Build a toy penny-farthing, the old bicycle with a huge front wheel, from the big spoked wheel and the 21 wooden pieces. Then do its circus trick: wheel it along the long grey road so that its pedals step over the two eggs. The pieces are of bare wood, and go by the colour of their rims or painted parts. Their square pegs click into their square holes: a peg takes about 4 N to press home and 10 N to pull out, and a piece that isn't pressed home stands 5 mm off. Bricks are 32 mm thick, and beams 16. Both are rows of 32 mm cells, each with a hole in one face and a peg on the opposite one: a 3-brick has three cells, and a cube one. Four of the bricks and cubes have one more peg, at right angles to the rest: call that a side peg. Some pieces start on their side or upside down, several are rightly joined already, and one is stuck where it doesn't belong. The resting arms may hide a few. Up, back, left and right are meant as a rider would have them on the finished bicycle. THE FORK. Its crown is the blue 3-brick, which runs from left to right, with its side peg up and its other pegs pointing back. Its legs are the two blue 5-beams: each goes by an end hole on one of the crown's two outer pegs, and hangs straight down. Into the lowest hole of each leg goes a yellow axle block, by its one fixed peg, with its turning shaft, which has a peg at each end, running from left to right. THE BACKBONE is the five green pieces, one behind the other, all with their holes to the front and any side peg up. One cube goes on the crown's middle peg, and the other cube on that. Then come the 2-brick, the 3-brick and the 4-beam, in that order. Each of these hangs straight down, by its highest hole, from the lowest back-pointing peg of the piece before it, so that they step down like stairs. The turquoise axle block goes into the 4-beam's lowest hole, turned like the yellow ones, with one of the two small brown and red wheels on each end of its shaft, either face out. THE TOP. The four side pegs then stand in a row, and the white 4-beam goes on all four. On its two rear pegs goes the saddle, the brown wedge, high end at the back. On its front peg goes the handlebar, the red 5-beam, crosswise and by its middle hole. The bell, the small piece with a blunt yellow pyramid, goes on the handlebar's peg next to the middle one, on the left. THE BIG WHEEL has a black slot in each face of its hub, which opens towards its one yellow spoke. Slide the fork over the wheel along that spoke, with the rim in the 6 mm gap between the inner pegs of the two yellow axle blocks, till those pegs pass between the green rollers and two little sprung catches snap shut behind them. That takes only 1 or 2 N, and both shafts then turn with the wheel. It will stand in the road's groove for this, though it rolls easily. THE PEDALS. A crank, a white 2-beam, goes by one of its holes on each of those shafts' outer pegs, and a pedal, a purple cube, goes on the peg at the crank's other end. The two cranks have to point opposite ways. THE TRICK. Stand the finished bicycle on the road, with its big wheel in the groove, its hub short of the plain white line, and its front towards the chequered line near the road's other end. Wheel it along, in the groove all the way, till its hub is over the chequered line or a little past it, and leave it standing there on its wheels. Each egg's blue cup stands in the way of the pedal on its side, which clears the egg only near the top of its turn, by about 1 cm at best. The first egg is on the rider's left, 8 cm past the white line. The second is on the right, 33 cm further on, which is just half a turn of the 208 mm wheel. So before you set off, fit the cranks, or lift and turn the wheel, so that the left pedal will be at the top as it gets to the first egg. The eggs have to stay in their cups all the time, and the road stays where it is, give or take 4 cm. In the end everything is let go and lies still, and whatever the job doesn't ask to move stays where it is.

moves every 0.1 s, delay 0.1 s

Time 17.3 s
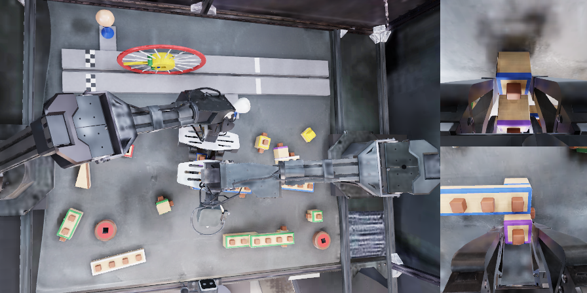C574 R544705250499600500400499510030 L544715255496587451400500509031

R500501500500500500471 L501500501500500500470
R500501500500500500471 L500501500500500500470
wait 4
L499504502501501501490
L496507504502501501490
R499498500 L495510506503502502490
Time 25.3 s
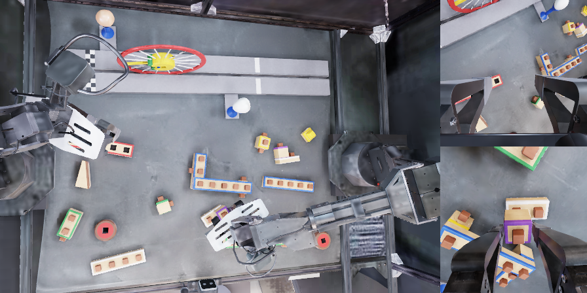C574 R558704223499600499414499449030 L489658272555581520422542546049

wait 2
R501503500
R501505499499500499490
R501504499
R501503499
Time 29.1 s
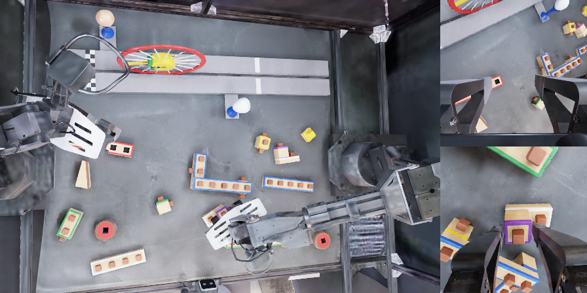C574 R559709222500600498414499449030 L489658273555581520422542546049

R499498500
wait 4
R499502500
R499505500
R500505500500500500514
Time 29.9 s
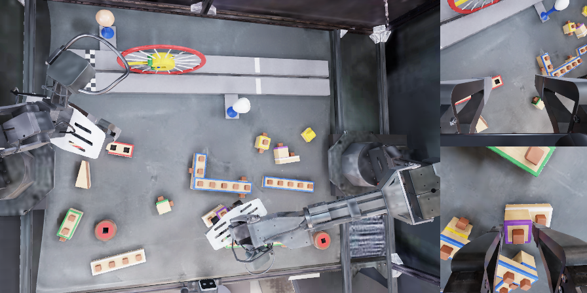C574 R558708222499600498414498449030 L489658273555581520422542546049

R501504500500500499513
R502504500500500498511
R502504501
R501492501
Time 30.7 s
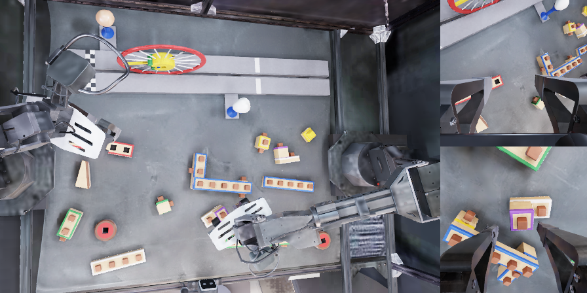C574 R560701225499600498412499452047 L489658273555581520422542546049

R542497561501525496500
R544504562501526497500
R545506561501527498500
R545507558501528499500
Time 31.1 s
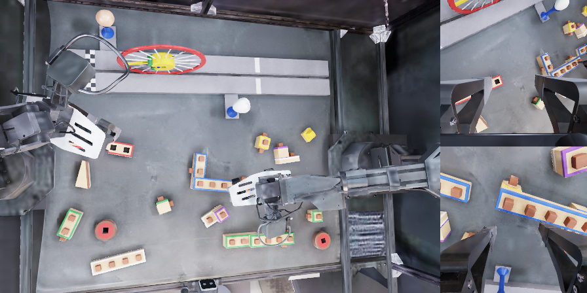C574 R571698243501600499403500476050 L489658273555581520422542546049

R544508556501529499500
R540510549500526499500
R536512542500523499500
R524518525500515499500
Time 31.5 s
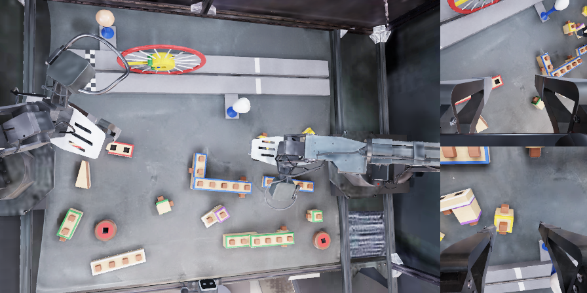C574 R585698266498600500401498514050 L489658273555581520422542546049

R515523512500508498500
R508520502500503498500
R507515500499502497500
R507512499499501496500
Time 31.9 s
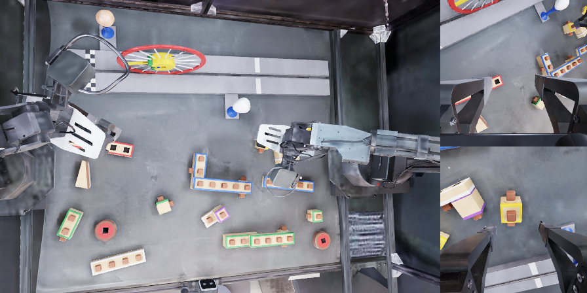C574 R588701271496600501403496523050 L489658273555581520422542546049

R507511499499501496500
R507510499499501496500
R507510499499501496500
R505508500
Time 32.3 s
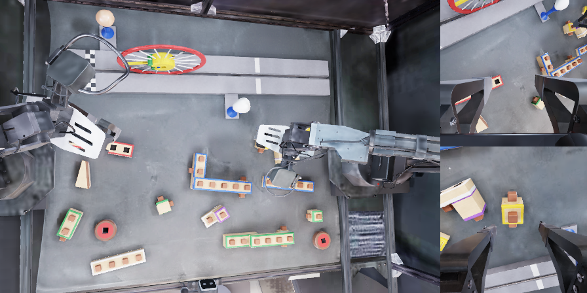C574 R589703271497600500403497523050 L489658273555581520422542546049

R503505500
R502503501
hold
hold
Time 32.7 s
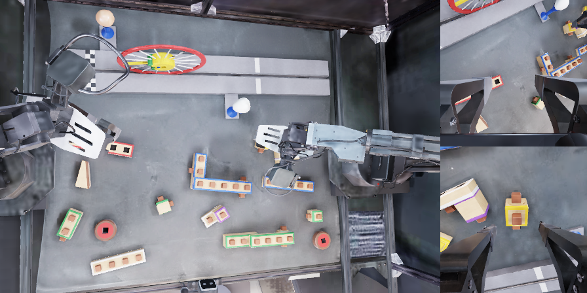C574 R590704271499600500403499524050 L489658273555581520422542546049

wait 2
R500510500
R500520500
R500524500
R500524500
R500515500
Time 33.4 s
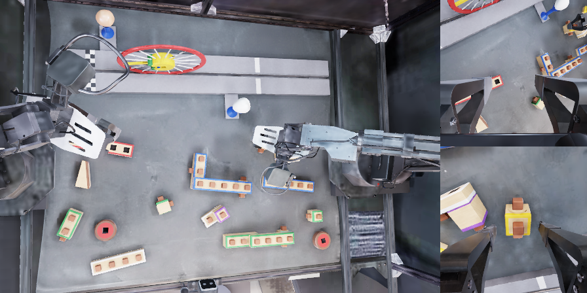C574 R590711271500600500403500524050 L489658273555581520422542546049

R500506500
hold
hold
R500500500500500500460
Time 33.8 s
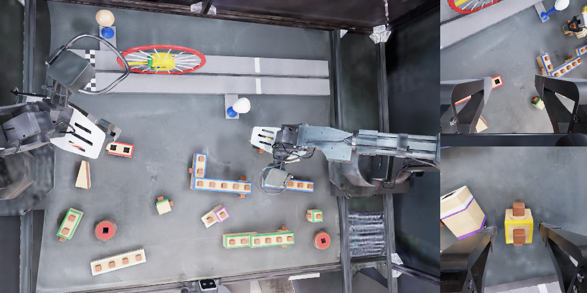C574 R590713271500600500403500524050 L489658273555581520422542546049

R500500500500500500460
R500500500500500500464
R500500500500500500470
R500500500500500500470
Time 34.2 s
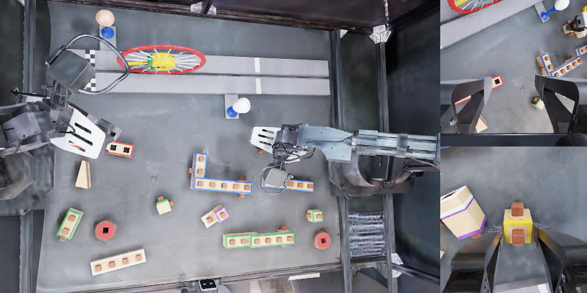C574 R590713271500600500403500524031 L489658273555581520422542546049

R500500500500500500470
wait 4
R499488500
R499476500
R492461485501497504490
R485452470501495509490
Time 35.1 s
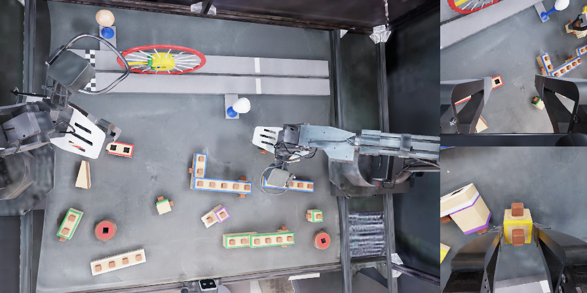C574 R591710270501600500403501525031 L489658273555581520422542546049

R483458449501490510490
R484468436500487509490
R488482430499486506490
R492492429499486503490
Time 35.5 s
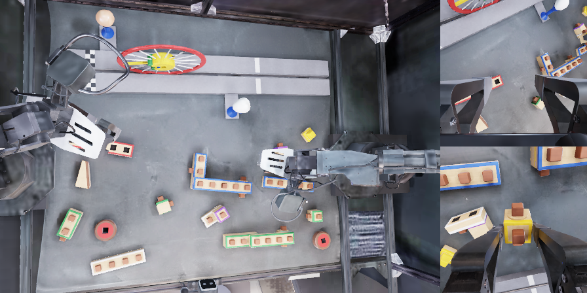C574 R588699257494600500402494517031 L489658273555581520422542546049

R494506432500488499490
R495518436500489496490
R495527451501492495490
R496530463501495496490
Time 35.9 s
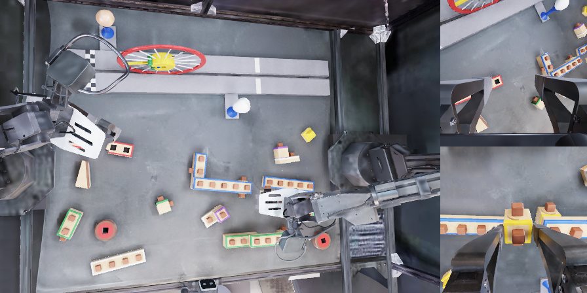C574 R588703232497600499400497502031 L489658273555581520422542546049

R495527478500497498490
R495522488
R495512493
R497504495
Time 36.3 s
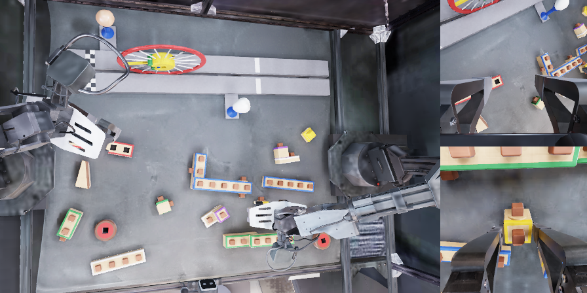C574 R588712226501600500400501500031 L489658273555581520422542546049

R499500496
R500499496
R500499496
R500499496
R500499496
R499499496
R499499496
R500500497
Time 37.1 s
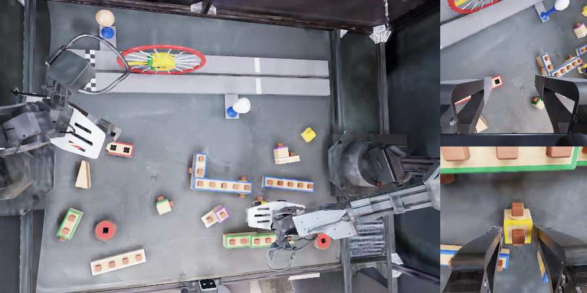C574 R587713225500600499400500499031 L489658273555581520422542546049

hold
R499500502
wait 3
R499500501501501500514
R499499501501501500513
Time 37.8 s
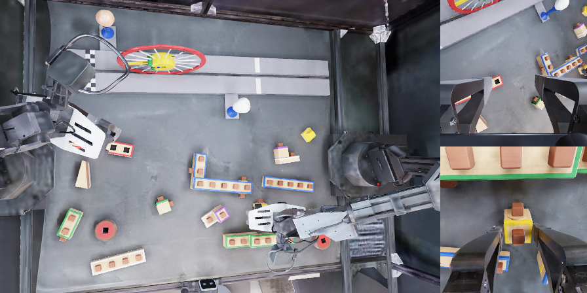C574 R587713224500600499400500498031 L489658273555581520422542546049

R499499501500500500511
R498499500
R500486500
R500474501500502500500
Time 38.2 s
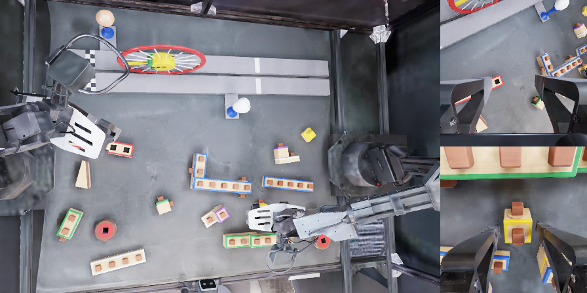C574 R587713224500600500400500498042 L489658273555581520422542546049

R501469506500515501508
R503471511500528501508
R504481515500536501500
R504489517500539501500
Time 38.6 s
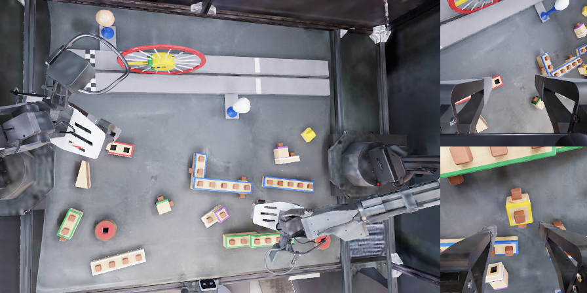C574 R589705226501600500402501521049 L489658273555581520422542546049

R505495517499540501500
R508497518500539501500
R509498517500539500500
R508498517500539500500
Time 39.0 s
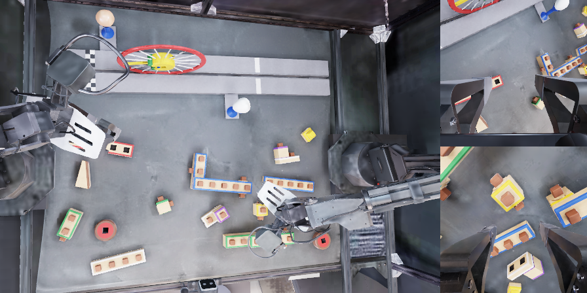C574 R590703232500600500425500566050 L489658273555581520422542546049

R508499518500539500500
R508498518500540501500
R508498517500539501500
R508499516499538501500
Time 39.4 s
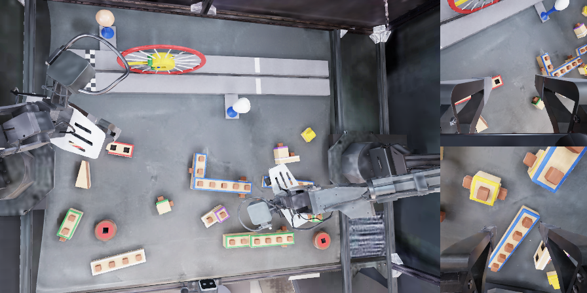C574 R592703237500600500467500594050 L489658273555581520422542546049

R508503514499533500500
R507504513500529501500
R505510508500518501500
R504516505500509501500
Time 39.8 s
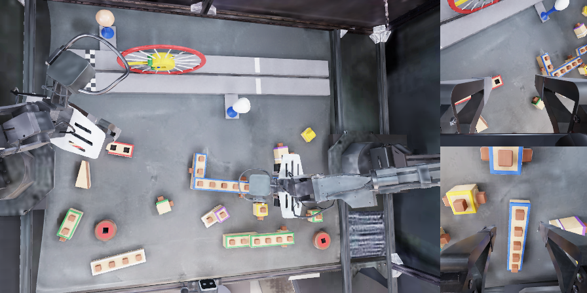C574 R594704242500600500507500600050 L489658273555581520422542546049

R503512503500503500500
R503508503
R503504503
R503503502
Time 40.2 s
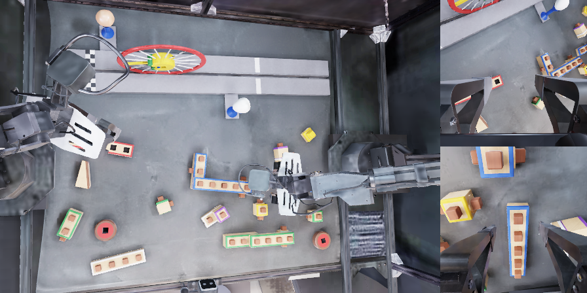C574 R594707242499600500511500599050 L489658273555581520422542546049

R503503502
R503503502
R502503502
R502502501
hold
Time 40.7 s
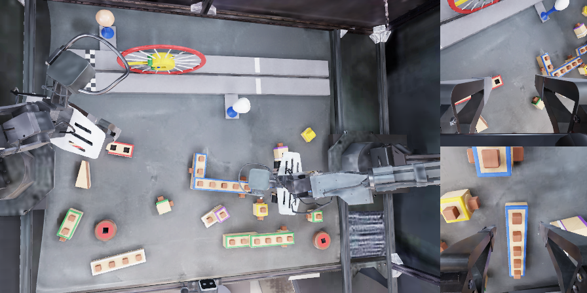C574 R594708243499600500512500599050 L489658273555581520422542546049

hold
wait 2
R499510499
R499520499
R499524500
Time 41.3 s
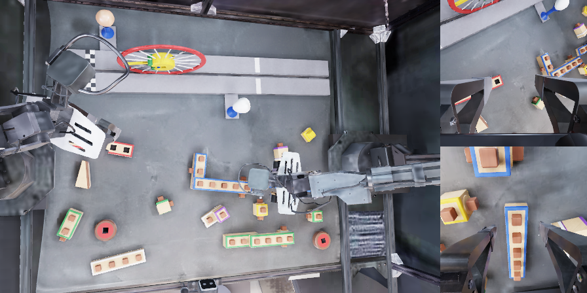C574 R595710243500600500512500599050 L489658273555581520422542546049

R499523499
R500515499
R500507499
R501502500
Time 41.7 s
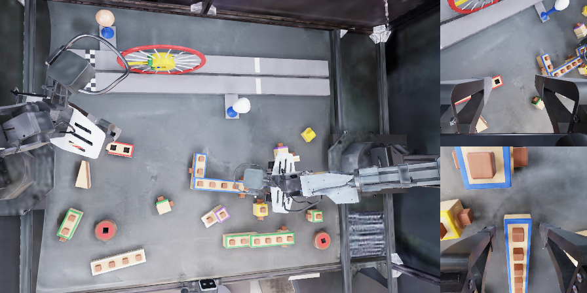C574 R594716243500600500512500599050 L489658273555581520422542546049

hold
R501500499500500500460
R500500499500500501460
R500501500500500500465
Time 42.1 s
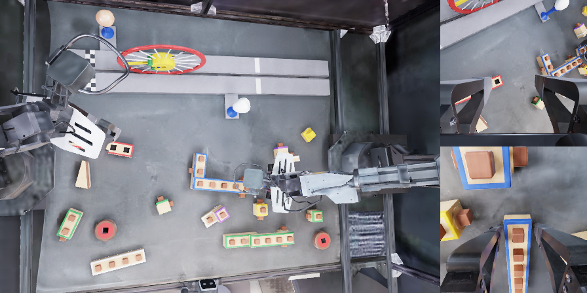C574 R594717243500600500512500599033 L489658273555581520422542546049

R499500500500500500471
R500500500500500500471
R500500500500500500471
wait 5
R500490500
R500480500
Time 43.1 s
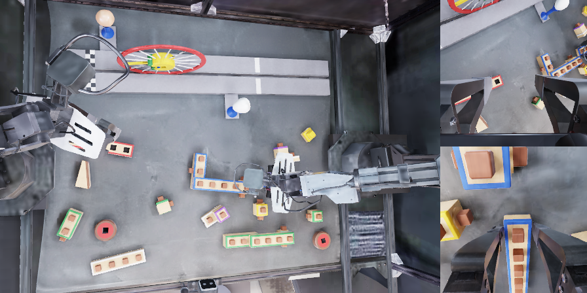C574 R595717243500600500512500599030 L489658273555581520422542546049

R493467489500497501490
R485459478500494502490
R480460465500492503490
R479466457500490502490
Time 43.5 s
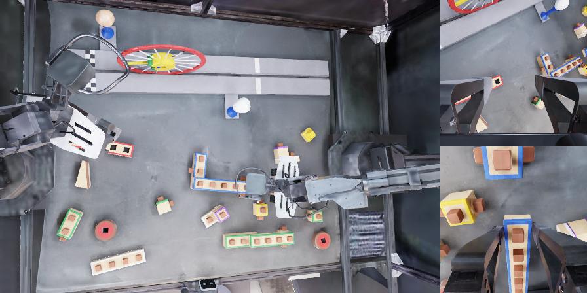C574 R593708239501600500509499600030 L489658273555581520422542546049

R481476458499491502490
R484487463499492502490
R489500477500496501490
R493508488
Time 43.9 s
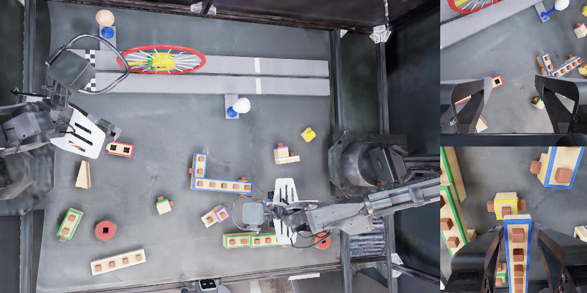C574 R589702226500600500500500600030 L489658273555581520422542546049

R495505494
R495500496
R497498497
R497497497
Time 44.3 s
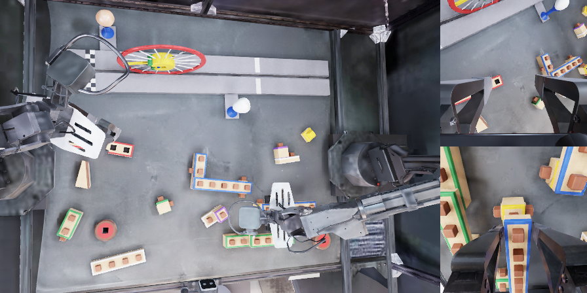C574 R588705225501600501499499600030 L489658273555581520422542546049

R497497497
R497497497
R498498497
R497498498
R498498499
hold
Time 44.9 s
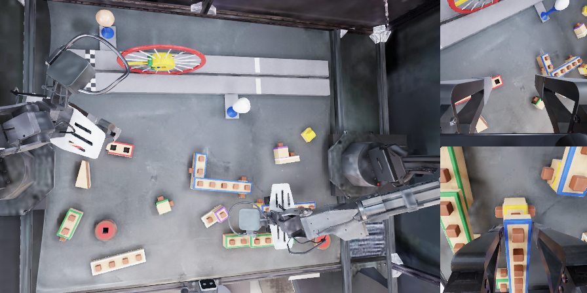C574 R588704224500600501499499600030 L489658273555581520422542546049

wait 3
R500502499
R500504499499500500490
R500503499
R501503500
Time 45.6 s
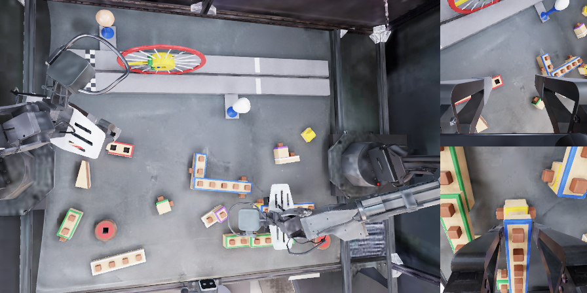C574 R587704224499600500499500600030 L489658273555581520422542546049

R502502500
R502502501
R502504501
R502505501
R503506501
R503507502
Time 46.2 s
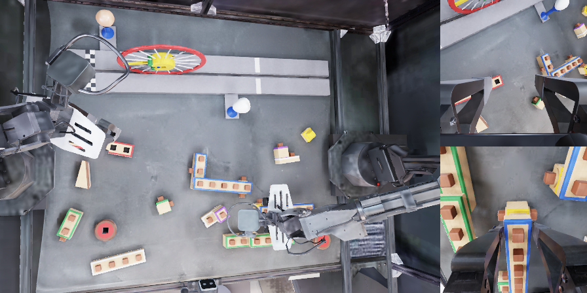C574 R586705224499600500499500600030 L489658273555581520422542546049

R503506502
R504505502
R504503502
R503503502
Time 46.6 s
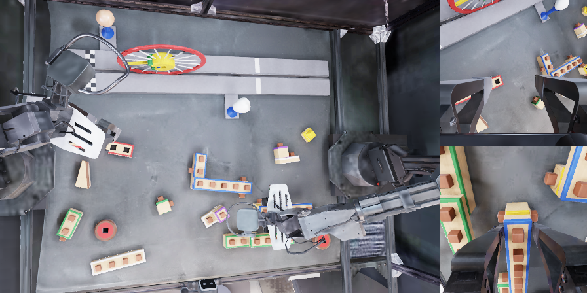C574 R586706223499600500499500600030 L489658273555581520422542546049

R503503502
R503503502
R503502501
R503502501
R502502501
R502502501
R502502501
R502502501
R502502501
R502502501
R502502501
R502502501
R503494502
R504486503
R503486502
R500489501
R498495500
R497499500
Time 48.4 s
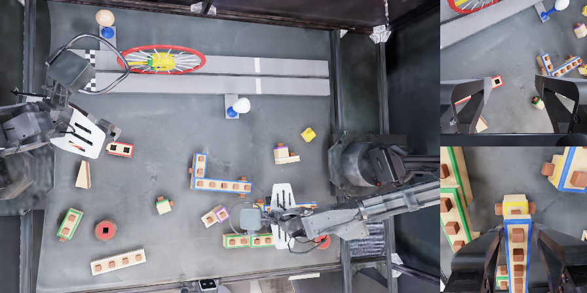C574 R589704224501600500499500600030 L489658273555581520422542546049

R496500500
R497503500
R498505500
R498506500
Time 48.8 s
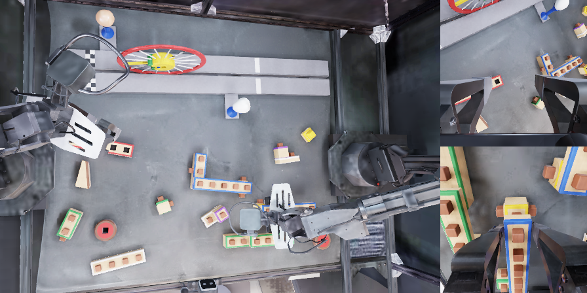C574 R588705224500600500499500600030 L489658273555581520422542546049

R499505500
hold
hold
hold
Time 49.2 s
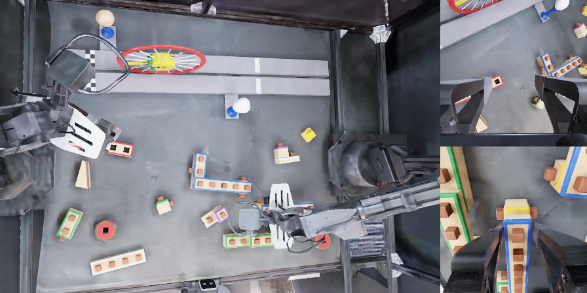C574 R588706224499600500499500600030 L489658273555581520422542546049

R500502501
R500502501
R500502501
hold
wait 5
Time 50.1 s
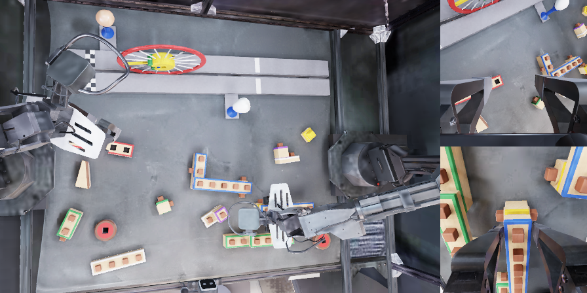C574 R588707224500600500499500600030 L489658273555581520422542546049

R500502501
R501507501500500500490
R503510502501500499490
R503512502
R503510502
R503506501
